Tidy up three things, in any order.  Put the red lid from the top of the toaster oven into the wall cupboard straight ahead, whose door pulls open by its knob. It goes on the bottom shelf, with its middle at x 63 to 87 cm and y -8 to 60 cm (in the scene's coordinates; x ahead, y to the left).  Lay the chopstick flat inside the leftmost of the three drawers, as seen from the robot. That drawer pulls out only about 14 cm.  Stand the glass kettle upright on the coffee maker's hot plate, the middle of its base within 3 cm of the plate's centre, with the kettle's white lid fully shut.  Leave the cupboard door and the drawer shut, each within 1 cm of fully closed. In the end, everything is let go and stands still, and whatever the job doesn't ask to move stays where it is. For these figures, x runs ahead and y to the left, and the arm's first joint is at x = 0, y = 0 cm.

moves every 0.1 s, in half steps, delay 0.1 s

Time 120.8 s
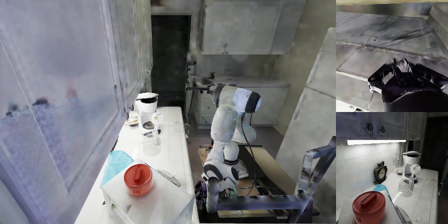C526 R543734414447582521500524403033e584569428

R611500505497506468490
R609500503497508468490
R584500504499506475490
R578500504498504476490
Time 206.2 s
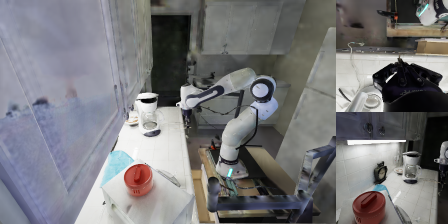C526 R541668517509600500505499400004e628562452

R494498503
R494498503
R496498502
hold
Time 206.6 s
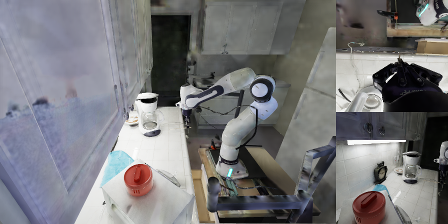C526 R541668517509600500505499400004e628562452

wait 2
R496500493e503500500
R485502475500498500496e504500504
R467504447500496500496e507500510
R449506408497494500496e511500518
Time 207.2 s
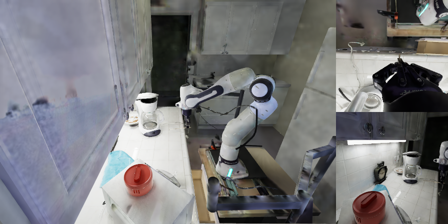C526 R540668516510600500505500400004e628562452

R436510369496490499496e514500526
R433512334493488499496e515502533
R442514304493488496496e516502539
R457516279493488496496e516502545
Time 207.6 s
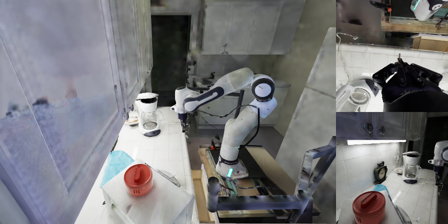C526 R532668503510600501510500400004e628562455

R479516262494486495496e515502549
R504516249493484493496e512504552
R533516244494484492496e508504554
R565516249495484490496e503504555
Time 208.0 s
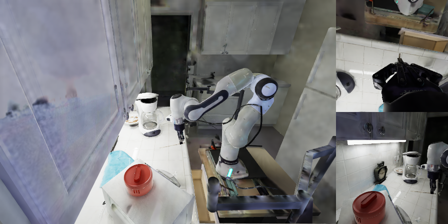C526 R525670464512599500519497402004e629562462

R592516260500484489496e499504557
R619516278501484487496e495504555
R637514300502486489496e491504554
R649514328502486489496e488504551
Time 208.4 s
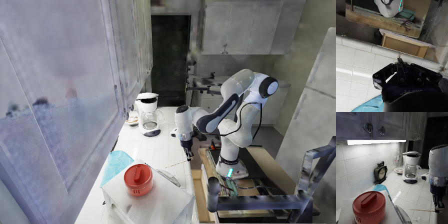C526 R536672427517599502528497404004e628562469

R655514357504488490496e485504549
R653512386505488491496e485504543
R644512413505490491496e484504537
R627510437505492491496e487504532
